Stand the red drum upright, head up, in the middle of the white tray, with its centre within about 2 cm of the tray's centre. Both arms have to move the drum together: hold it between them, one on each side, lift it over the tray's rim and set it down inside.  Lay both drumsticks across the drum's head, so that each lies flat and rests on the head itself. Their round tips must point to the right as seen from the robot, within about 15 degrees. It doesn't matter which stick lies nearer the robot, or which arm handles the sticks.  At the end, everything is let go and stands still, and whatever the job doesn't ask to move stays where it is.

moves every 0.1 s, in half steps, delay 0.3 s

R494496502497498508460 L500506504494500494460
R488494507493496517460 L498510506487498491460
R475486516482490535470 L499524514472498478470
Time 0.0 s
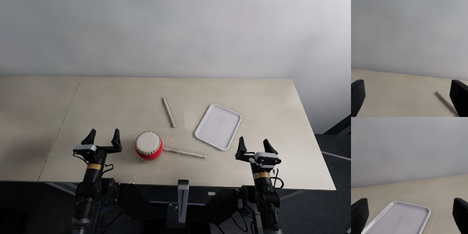C556 R575675336504506600599513495094 L429668346503499600599489497095

R464478525475486550489 L499534518460496467489
R452476531468486560500 L504542522451494455500
R446476538464488565500 L506546522447492452500
R439482542460490565500 L509546519446490450500
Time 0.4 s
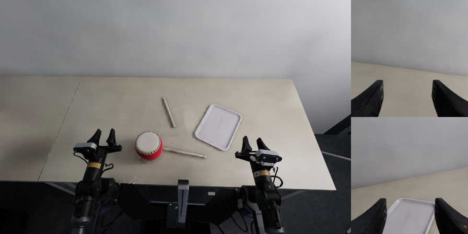C556 R572674338498513599596528498051 L428671348502510599598482500051

R433484545456492565500 L511546517446488448500
R425490545454496563500 L513546517446484448500
R419496548450498562500 L515546515446484448500
R415504548448502556500 L519544515448482449500
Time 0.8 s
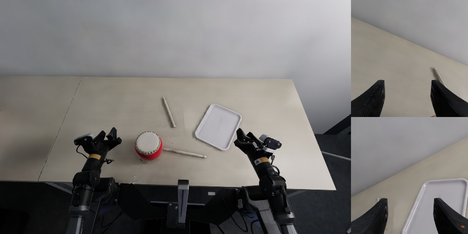C556 R563670344482531593580560496050 L429678352504539592591460513050

R411508548445504550500 L521542513448482449500
R403516547443506548500 L521540513448478449500
R397524545441508546500 L525538512448480449500
R386534540439510544500 L527536512448478449500
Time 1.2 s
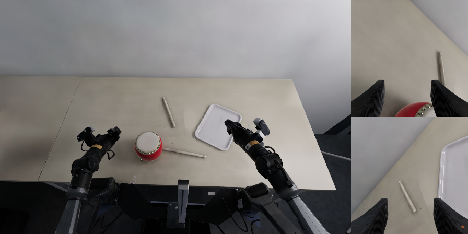C556 R548670352467548581555580475050 L430686355509562578574444536050

R380540534437512542500 L529534512450478449500
R374552527433514539500 L529530514450476449500
R369560521430516535500 L531528514450474447500
R364570509430520531500 L531526516450474447500
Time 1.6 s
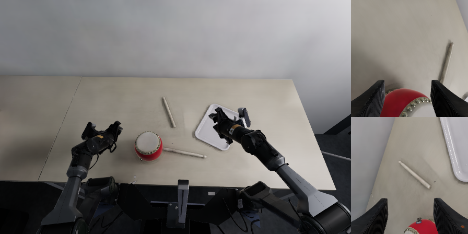C556 R531675359457564564533577445050 L432692358519578559553441561050

R362578502430522527500 L533524516450474447500
R365586489431524521500 L531520518453476451500
R368590481433524515500 L531518518453476453500
R398572479447518510500 L525512514463480462500
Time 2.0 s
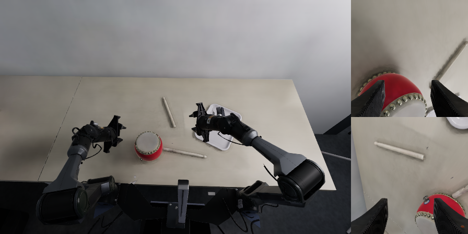C556 R509685362450576542514554417050 L436698361535585540528450582050

R427554481460514505500 L521508509472486470500
R461530487478508504500 L514504505485492481500
R481514493488504501500 L510500501491496489500
R492504497 L508498501495498492500
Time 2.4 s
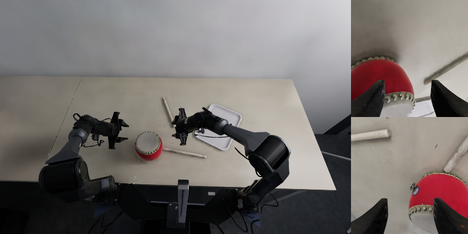C556 R491698359448583522501527404050 L438702364547584527509465593050

R496502498 L508498499498498494500
R498502498 L508498499
R498504498 L508498499
R498504498 L506498500
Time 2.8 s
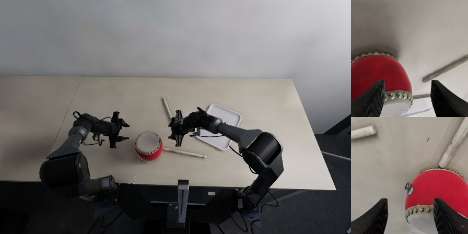C556 R489699359448583520499523403050 L438702364549583526506467594050

L504500498
hold
hold
hold
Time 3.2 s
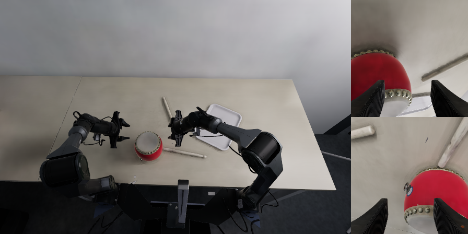C556 R489700359449584519499522402050 L439702364551582525505468595050

hold
R493504486498498502500 L501506484496500498500
R488508473496496502500 L500510468490498499500
R483524463496494502500 L503526456486496497500
R481540459496492500500 L506536447486496497500
R477564461496494500500 L508560447488496499500
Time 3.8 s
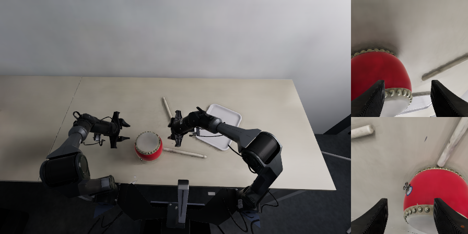C556 R487700358448583518499521402050 L439702363552582524504470595050

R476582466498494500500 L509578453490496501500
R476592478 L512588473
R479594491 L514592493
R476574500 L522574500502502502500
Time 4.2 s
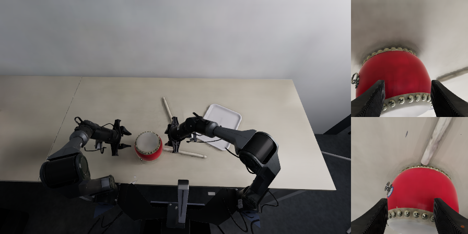C556 R483708351446584512503517401050 L441711354554582517501480598050

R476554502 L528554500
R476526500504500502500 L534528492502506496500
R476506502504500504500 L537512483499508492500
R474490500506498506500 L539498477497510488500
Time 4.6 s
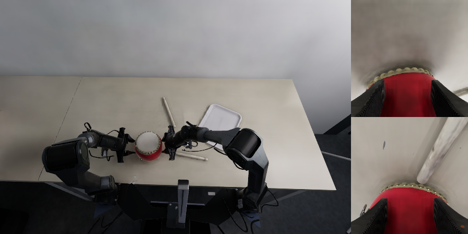C556 R479721349446584511504516401050 L445723353554582517499480598050

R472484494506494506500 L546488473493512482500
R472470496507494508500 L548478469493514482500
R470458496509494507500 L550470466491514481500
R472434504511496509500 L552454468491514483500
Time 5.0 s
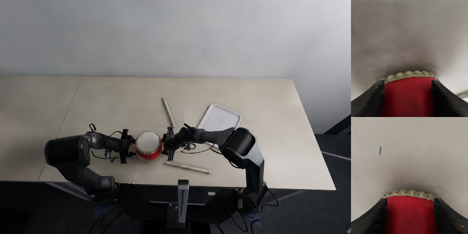C556 R478723350446583513502517401050 L446725353555582517500479598050

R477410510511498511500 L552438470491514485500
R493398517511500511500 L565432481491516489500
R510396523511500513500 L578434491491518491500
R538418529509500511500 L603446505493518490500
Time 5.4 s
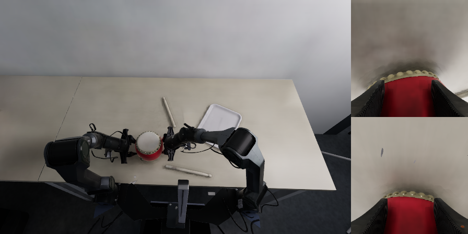C556 R479721350447584513502517402050 L447722353554582517499480598050

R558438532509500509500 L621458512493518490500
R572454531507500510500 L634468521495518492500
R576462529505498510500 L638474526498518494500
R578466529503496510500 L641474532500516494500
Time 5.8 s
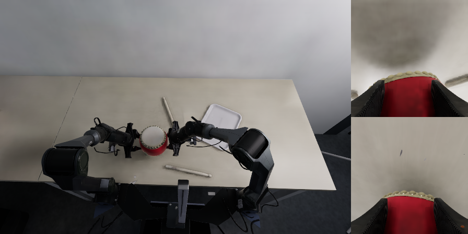C556 R489714354448584513501516401050 L457715357554583515502481598050

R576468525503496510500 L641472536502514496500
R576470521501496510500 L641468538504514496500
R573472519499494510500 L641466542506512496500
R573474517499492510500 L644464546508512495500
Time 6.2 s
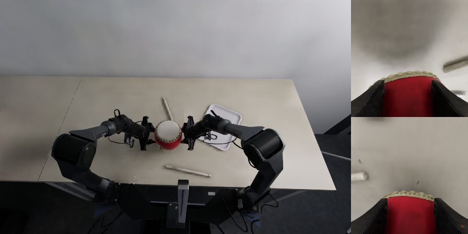C556 R507713361448584515497515401050 L475714365554583512505482598050

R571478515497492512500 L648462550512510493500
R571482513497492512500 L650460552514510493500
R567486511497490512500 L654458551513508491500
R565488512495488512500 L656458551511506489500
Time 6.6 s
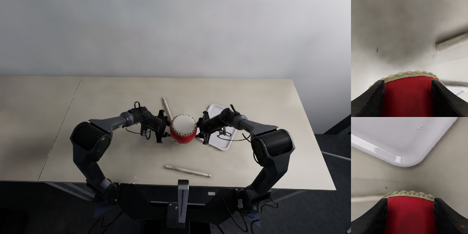C556 R526712368447583517493515401050 L494713374554584511510481598050

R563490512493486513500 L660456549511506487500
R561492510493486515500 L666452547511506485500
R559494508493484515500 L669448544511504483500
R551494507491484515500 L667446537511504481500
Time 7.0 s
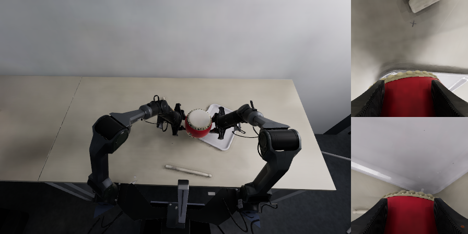C556 R545713376447582520488516402050 L514713383553584510515479597050

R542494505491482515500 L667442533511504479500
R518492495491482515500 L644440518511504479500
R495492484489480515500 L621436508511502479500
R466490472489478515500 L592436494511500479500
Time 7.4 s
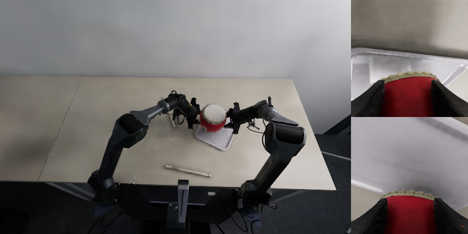C556 R564714384447582523484517403050 L533714393554584508519479596050

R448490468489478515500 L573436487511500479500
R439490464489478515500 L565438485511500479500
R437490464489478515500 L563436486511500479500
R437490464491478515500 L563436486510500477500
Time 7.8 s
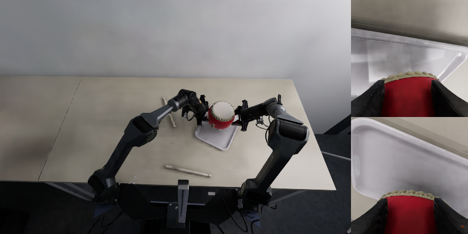C556 R571714386448582523483517403050 L540714395553584507520479596050

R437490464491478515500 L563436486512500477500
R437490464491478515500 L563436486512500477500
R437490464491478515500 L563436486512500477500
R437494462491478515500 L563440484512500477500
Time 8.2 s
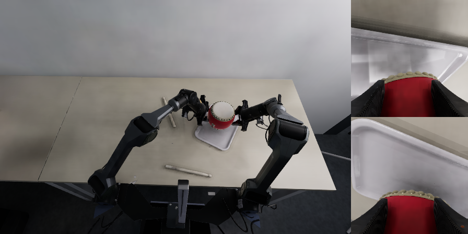C556 R571714386448582523483517403050 L540715395553585507520480596050

R437498460491478515500 L563446484512500477500
R437510456489478517500 L563460480513500479500
R437522452489478517500 L563470478513500479500
R439528454489480517500 L563478478513500479500
R439526456491480517500 L563482482513500479500
R441522462493482515500 L559482486513502479500
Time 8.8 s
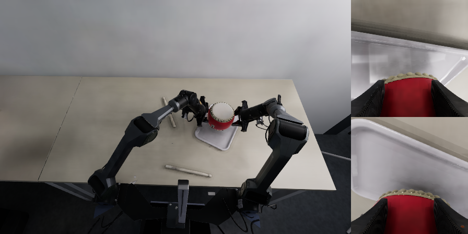C556 R571716385447582522484516402050 L540718394552585506519481596050

R445516466493484515500 L557486488513502481500
R458512473495486510500 L546486493511502485500
R471510480496490506500 L536486496509500487500
R485510487498494502500 L522492500507500491500
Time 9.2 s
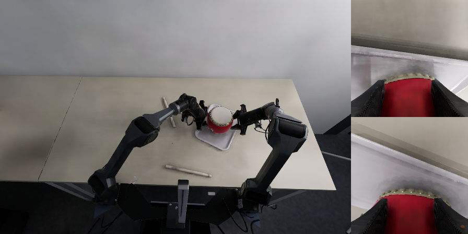C556 R571721384447582521485515402050 L540724393552585505519483597050

R499510492500498498500 L508496505506498496500
R504510494502500498500 L502496506
R508510495502502496500 L498496506504500498500
R518502495 L488488507
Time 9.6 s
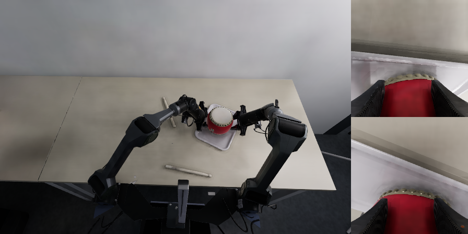C556 R571722384447582522486516402050 L540725393553585506518482597050

R528492492 L479476510
R532478474504488496485 L457468513511508507486
R537464457508476493485 L439460522517514517486
R519454431517456489493 L426468525528526534493
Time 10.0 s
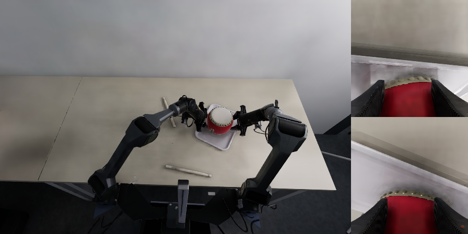C556 R572723384448582522485517403050 L539726392553585505519483597050

R502452408523440484500 L416480526533536548500
R487456393525432482500 L414490526538542556500
R482460387527428482500 L414490528540542557500
R480464391527426482500 L416486532540544557500
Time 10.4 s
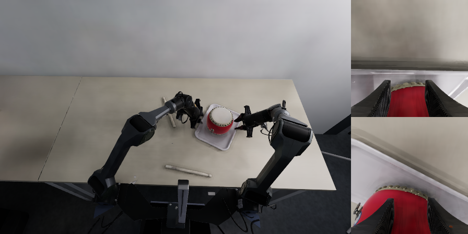C556 R576716376447583519504525403036 L529723396541591509531477592037

R479468395527426482500 L420484530540546559500
R464484412525426482500 L422488525540546559500
R451498427523426484500 L419488524538546561500
R438510440523424484500 L420488526538546559500
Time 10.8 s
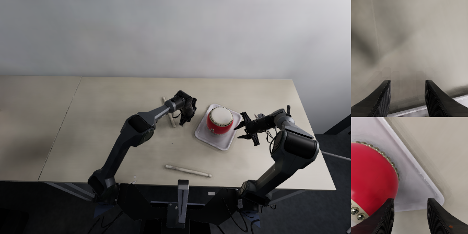C556 R572710359449585512543537418036 L516723400515597520558475578037

R432514447523424484500 L422484529540546559500
R433518453525426484500 L426482533540546557500
R437518456527426484500 L432480535540548555500
R437520458527426484500 L450480530535540544500
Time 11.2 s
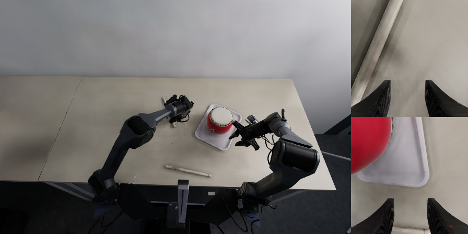C556 R563710349452587502574542447036 L501725402488593536580488558037

R437520458527426484500 L466478524528532532500
R437520458527428484500 L489478517519520517500
R437518458527428486500 L505478510512514505500
R439518460527428486500 L510480505508508499500
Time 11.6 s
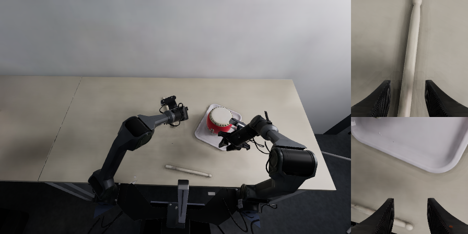C556 R551713342458591495590541487036 L490725406473579554592505539037

R439518462527426486500 L512482503506508498500
R439518462527426486500 L512484503504506498500
R439520464529426486500 L512484503504506498500
R439520464527428486500 L510486501504506498500
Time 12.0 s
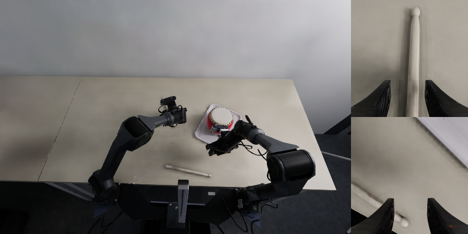C556 R539715335467594490589535529036 L489725407472577558593507536037

R439522464527428486500 L508490501
R440524466525428486500 L504496502
R436520470527428486500
R432518475527428488500
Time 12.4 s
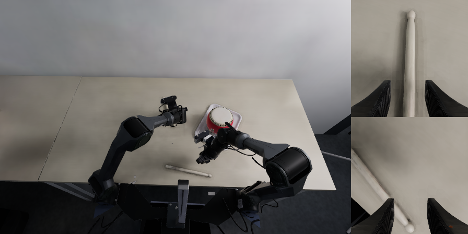C556 R528718328477597491571523567036 L491722407475576560594505533037

R430516475527428490500
R443514482524442492500
R455510489520454495500
R474506498514474497500
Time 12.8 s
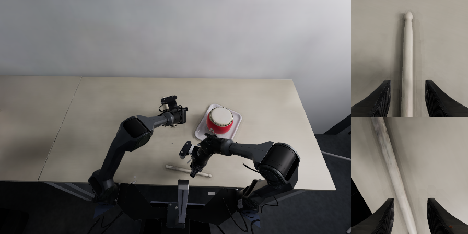C556 R517721322487599496539509592036 L491722407475576560594505533037

R488504505508488499500
R494502506506496502500
R497500508
R497500508
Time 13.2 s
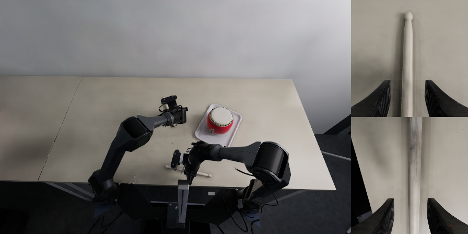C556 R512723320491600500520502598036 L491722407475576560594505533037

R499500508
R498500506
hold
hold
